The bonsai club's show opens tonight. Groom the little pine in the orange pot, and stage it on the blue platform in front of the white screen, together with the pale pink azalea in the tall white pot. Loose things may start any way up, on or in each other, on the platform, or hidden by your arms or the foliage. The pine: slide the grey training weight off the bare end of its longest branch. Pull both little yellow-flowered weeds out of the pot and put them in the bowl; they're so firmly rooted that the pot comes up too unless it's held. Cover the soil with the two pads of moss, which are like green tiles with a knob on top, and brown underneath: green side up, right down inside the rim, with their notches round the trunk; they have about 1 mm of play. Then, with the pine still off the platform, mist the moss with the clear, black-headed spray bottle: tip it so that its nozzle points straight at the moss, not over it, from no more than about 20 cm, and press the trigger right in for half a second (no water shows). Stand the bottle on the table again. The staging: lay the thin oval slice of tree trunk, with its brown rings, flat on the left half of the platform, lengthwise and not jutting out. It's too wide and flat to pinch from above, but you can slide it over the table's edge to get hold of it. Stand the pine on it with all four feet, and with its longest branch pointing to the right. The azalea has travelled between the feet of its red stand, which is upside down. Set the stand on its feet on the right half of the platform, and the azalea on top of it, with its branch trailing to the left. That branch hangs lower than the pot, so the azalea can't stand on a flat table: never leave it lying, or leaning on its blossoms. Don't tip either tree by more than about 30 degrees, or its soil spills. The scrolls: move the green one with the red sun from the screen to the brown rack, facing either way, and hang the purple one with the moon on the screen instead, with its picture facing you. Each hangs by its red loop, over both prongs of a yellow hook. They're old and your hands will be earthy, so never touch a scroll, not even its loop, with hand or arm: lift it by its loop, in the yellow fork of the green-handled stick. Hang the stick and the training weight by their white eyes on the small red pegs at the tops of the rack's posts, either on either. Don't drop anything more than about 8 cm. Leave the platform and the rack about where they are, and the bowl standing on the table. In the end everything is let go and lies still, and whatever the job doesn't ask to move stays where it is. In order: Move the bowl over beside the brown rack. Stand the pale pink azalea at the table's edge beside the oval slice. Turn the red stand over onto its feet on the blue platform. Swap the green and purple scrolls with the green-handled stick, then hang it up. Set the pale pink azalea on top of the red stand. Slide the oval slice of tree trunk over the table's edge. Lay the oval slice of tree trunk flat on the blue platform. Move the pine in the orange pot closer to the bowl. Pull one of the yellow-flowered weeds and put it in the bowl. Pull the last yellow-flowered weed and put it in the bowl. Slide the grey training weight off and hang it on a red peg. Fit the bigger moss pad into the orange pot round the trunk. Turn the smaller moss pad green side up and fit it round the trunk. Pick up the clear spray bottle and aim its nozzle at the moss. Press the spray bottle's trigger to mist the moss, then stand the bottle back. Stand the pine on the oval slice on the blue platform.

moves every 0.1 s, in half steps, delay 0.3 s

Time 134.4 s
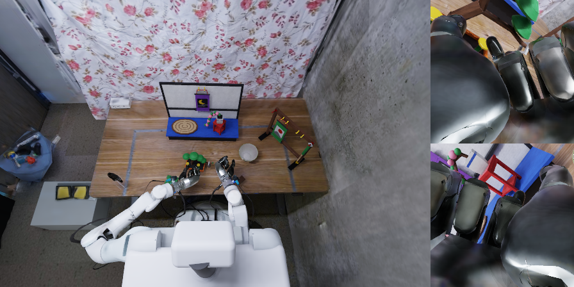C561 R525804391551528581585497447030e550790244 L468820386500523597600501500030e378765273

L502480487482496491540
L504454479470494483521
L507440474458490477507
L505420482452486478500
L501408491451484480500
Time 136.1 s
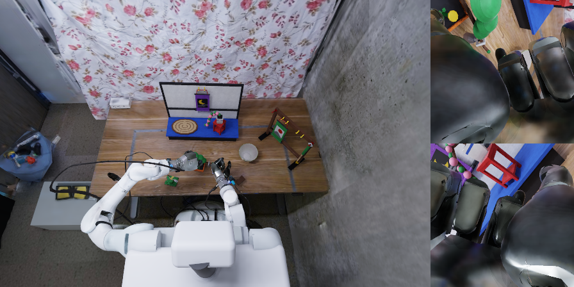C561 R517805389550533580586495449030e552791247 L469793384493585552591484538073e377758293

R429516478493488507500 L507486552482484502500
R456518483495492504500e508502505 L510504528483490501500e524498547
R428534472490486508500 L517510540478486500500
R412550478491478511500 L515518531476484501500
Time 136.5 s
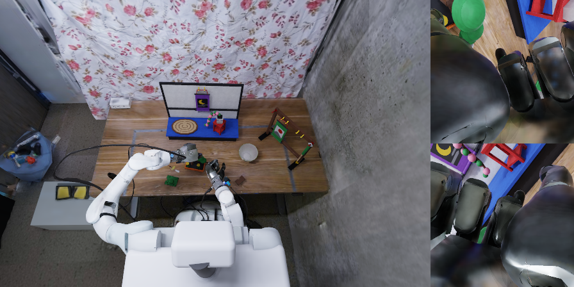C561 R509805386546537580588495452030e552792249 L469789389490591541588489547073e381757303

R386568481489468514500 L514522526479486503500
R407570497494468513500 L512510510490494501500
R422566509497470512500e482502512 L507502504
R452558514498478511500e471502508
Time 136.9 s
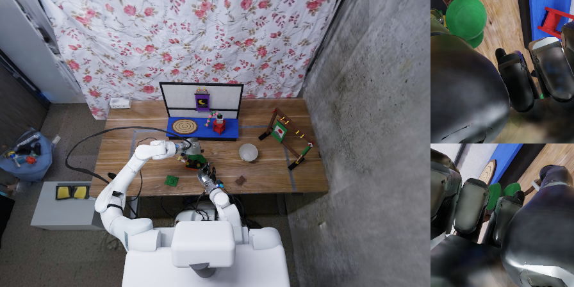C561 R493813381532546583593499464030e552792250 L471793395485596524582499557073e387757313

R472546513497484508500
R493528510498492503500
R503508507e492500502
Re489498495
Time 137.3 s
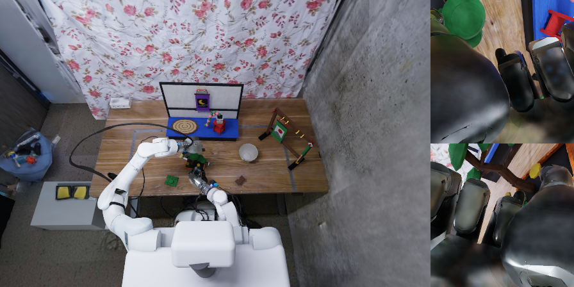C561 R478825382511549586598508483030e550793253 L472794396484596521581500559073e389757315

hold
R500504500
hold
hold
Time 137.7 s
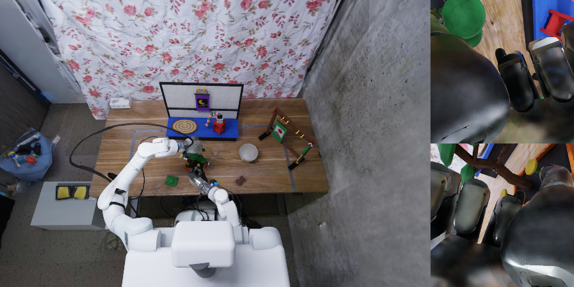C561 R477826383508550586599509486030e549793254 L472794396484596521581500558073e389757315

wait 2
R501506513 L498514503
R503512525503500499500 L496526507
R505514532e488502518 L495536504
R504516531e476500515 L496538502
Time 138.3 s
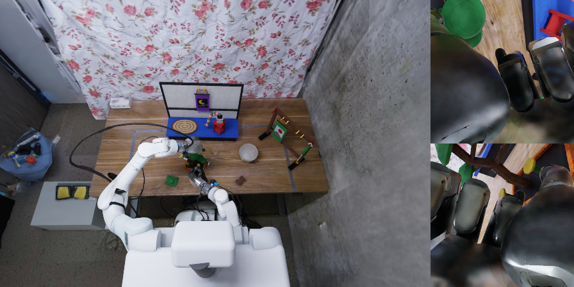C561 R477827383508550586599509486030e549793254 L472794396484596521581500559073e389758315

R504514531 L496536502
R505514529 L497534501
R504508517 L498520499
R501502506 L501508496
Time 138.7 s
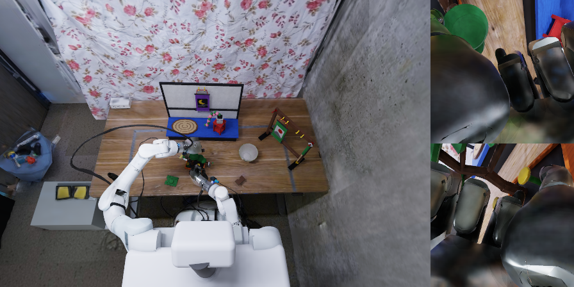C561 R478830389508549587599508486030e547794257 L471800398484596522581500559073e389759315

hold
hold
R499498502502500501470 L501502498498500499462
R499500502502500501470 L501502498498500499462
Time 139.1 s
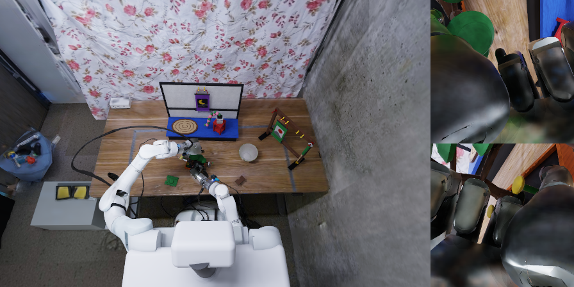C561 R478832392509549587599508485030e546794260 L471803398484596521581500559073e390760314

L498502499499500502487
L498502499499500502487
L498502499499500502487
hold
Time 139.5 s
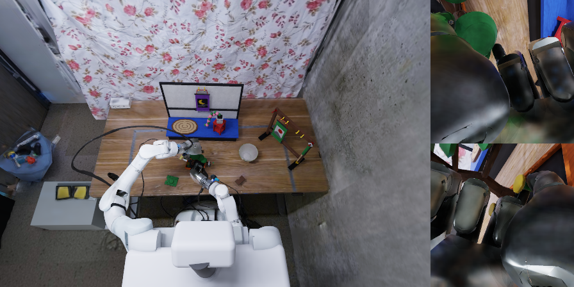C561 R478831392508548587599509486003e546794260 L471803398485597521581500559052e390760314

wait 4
R503492499 L498504499
R503492499e508502503 Le499502497
R502486501 L497504501
R499480502 L497504501
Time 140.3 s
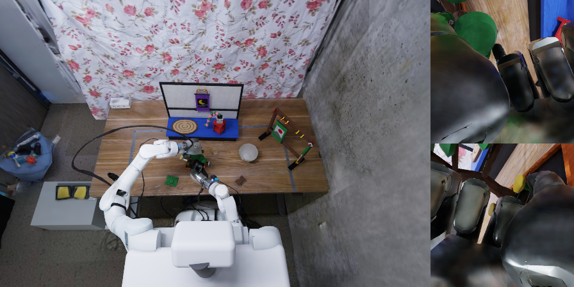C561 R478831392508548587599509486003e546794260 L471803398485597521581501559052e390760314

R498472503 L496504502
R497466505 L496504502
R497464505 L496504502
R498470503 L496504502
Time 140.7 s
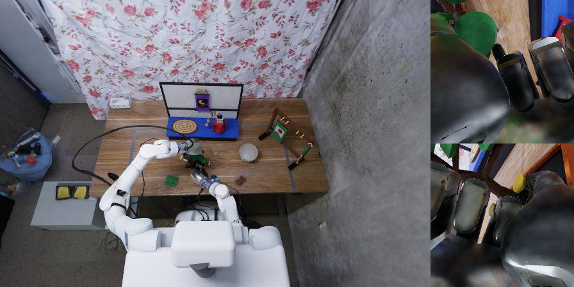C561 R478831391509550586599508485003e547794260 L471803398485597520581501558052e390760314

R496470502 L496504502
R495478504 L496504502
R493486500 L496504502
R491492499 L496504502
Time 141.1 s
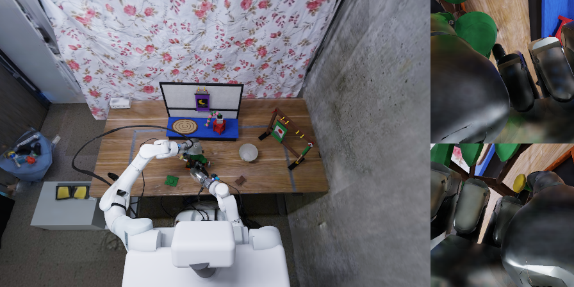C561 R479826391509549587599508485003e546794260 L471803398485597521581501558052e390760314

R491492499 L496504502
R492494497 L496504502
R492494497 L497504501
R494494498 L497504501
R496496499 L496504502
L496504502
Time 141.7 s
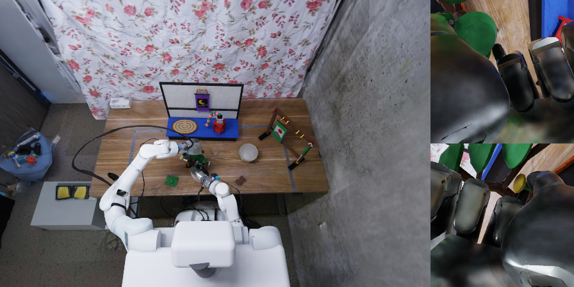C561 R479824392509548587599508485003e546794260 L471803398485597521581501558052e390760314

L496504502
L496504502
L497504501
L497504501
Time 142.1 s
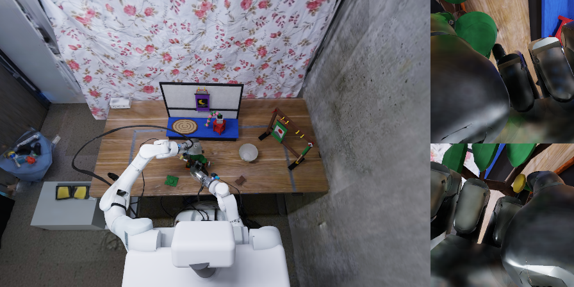C561 R478824392509548587599509485003e546794260 L471803398485597521581501558052e390760314

R503494492507498493500 L496504502
R507488485516496487500 L496504502
R514480471530490476500e523492453 L496504502
R521476461540486468500e537490443 L497504501
R522474452545484465500 L497504501
R526472453548484460500 L496504502
R526468453548482460500 L496504502
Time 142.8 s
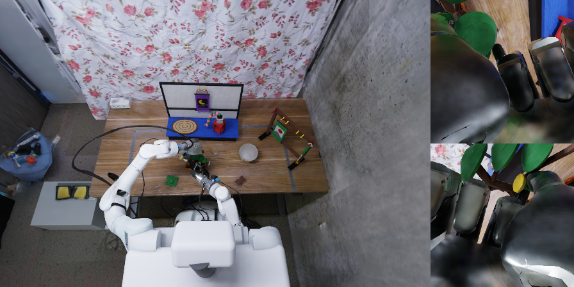C561 R481819389509532594600498491003e551793255 L471803398485597521581501558052e390760314

R526466453549482461500 L497504501
R529464459549482461500 L496504502
R531464460548480460500 L496504502
R539460473551480459500 L497504501
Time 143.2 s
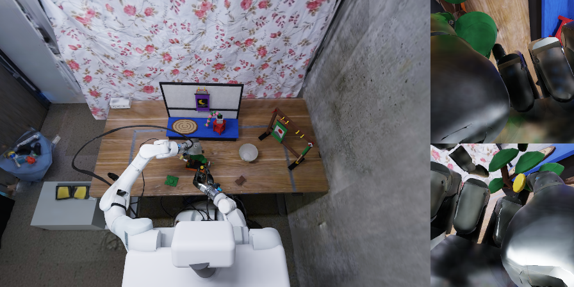C561 R486811381502495600596472496003e567790249 L471803398485597521581501558052e390760314

R545460482551480459500 L497504501
R553466496549480458500 L496504502
R556470505549480458500 L496504502
R560476522551480459500 L497504501
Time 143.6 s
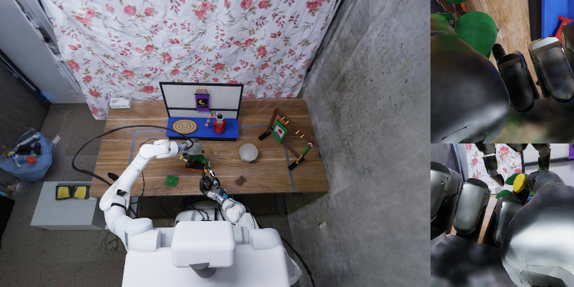C561 R492802374482461590585447494003e585784249 L471803398485597521581501558052e390760314

R560480532551480459500 L497504501
R562486540549480458500 L496504502
R561488542549478458500 L496504502
R562492545550478456500 L497504501
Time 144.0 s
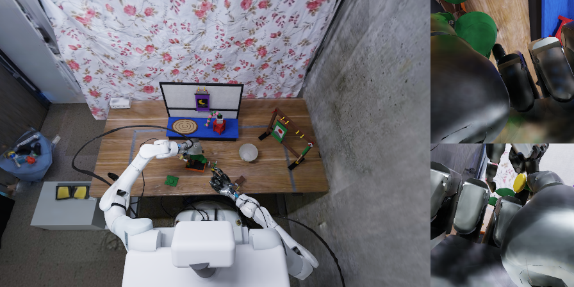C561 R501796375459442571571431485003e599776256 L471803398485597521581501558052e390760314

R562494548550478456500 L497504501
R562496548549478458500 L496504502
R560496546548478460500 L496504502
R562500545546478458500 L497504501
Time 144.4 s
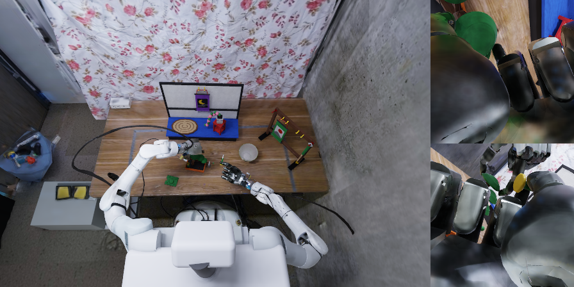C561 R514793383429439535550421465003e609767271 L471803398485597521581501558052e390760314

R563498546546478458500 L497504501
R563498546547478457500 L496504502
R563500546547478457500 L496504502
R563502546546476458500 L497504501
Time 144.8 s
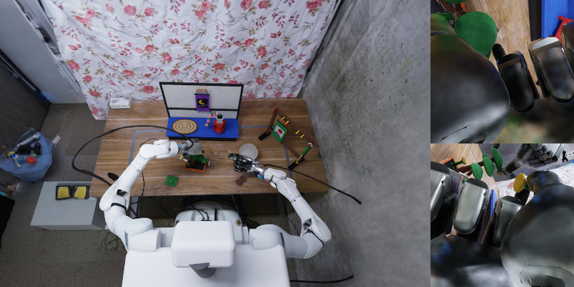C561 R525793390410457502535424445003e612761284 L471803398485597521581501558052e390760314

R564502544546476458500 L497504501
R563504543546478458500 L496504502
R562508540544476457500 L496504502
R559518538543476459500 L497504501
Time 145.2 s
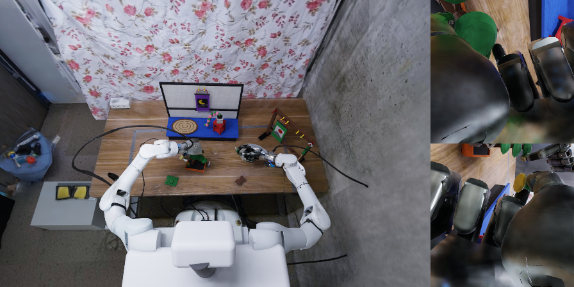C561 R536794397404486478526435428003e611758295 L471803398485597521581501558052e390760314

R558522540543476459500 L497504501
R550536533543476456500 L496504502
R543542530543476456500 L496504502
R530552524543476456500 L497504501
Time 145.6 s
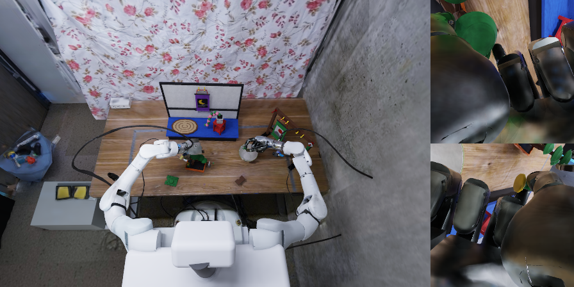C561 R548797404411525462524454414003e609755306 L471803398485597521581501558052e390760314

R520560520541476455500 L497504501
R512564515538474456500 L496504502
R504564512538474456500 L496504502
R497564512541474455500 L497504501
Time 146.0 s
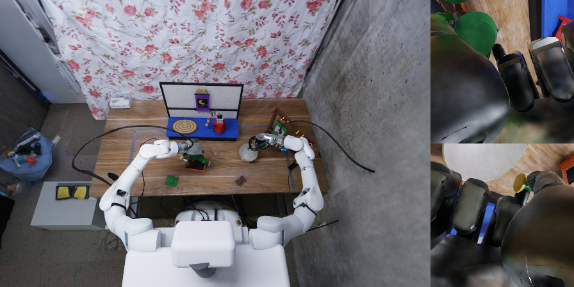C561 R556806410433564462528475407003e605752315 L471803398485597521581501558052e390760314

R497566508539474454500 L497504501
R495568504536476456500 L496504502
R493564503533478457500 L496504502
R494550501523484468500 L497504501
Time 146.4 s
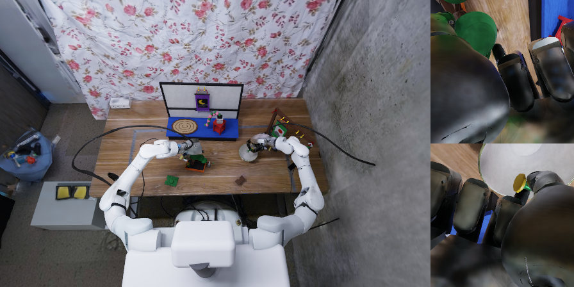C561 R558821414470593479542494409003e606752314 L471803398485597521581501558052e390760314

R494536498516488479500 L497504501
R501518498509494489500 L496504502
R502508497 L496504502
R506504499 L497504501
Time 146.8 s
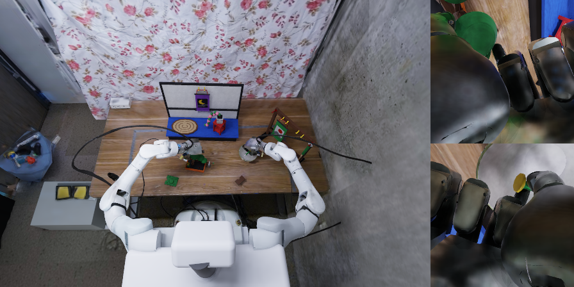C561 R557832416497600498553500415003e607753310 L471803398485597521581501558052e390760314

R507502500 L497504501
R507502500 L496504502
R507502500 L496504502
R504502501 L497504501
R503502499 L497504501
L496504502
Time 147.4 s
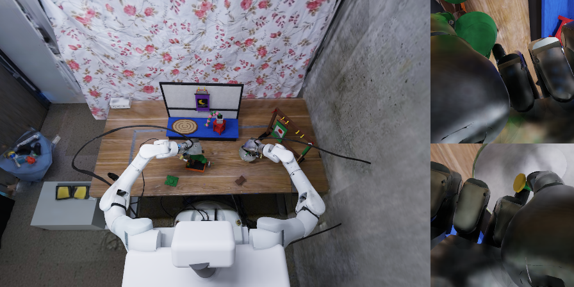C561 R556833416500600501555501416003e608754310 L471803398485597521581501558052e390760314

L496504502
L497504501
L497504501
L496504502
R500500500500500500530 L496504502
R500500500500500500530 L497504501
R500500500500500500516 L497504501
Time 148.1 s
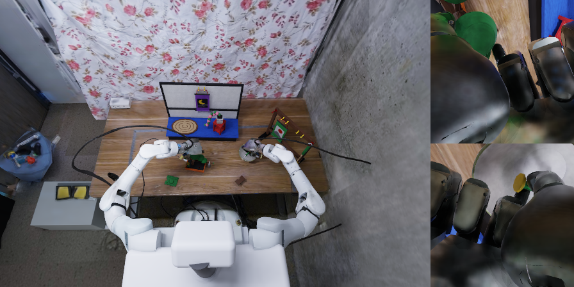C561 R557833416500600501555500416003e608754309 L471803398485597521581501558052e390760314

L496504502
L496504502
L497504501
L497504501
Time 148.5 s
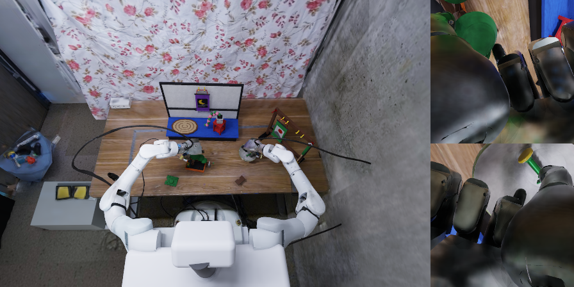C561 R557833416500600501555500416027e608754309 L471803398485597521581501558052e390760314

L496504502
L496504502
R500484500 L497504501
R500466500 L497504501
R501446503 L497504501
R499432504 L497504501
R498438506 L496504502
R497448505 L496504502
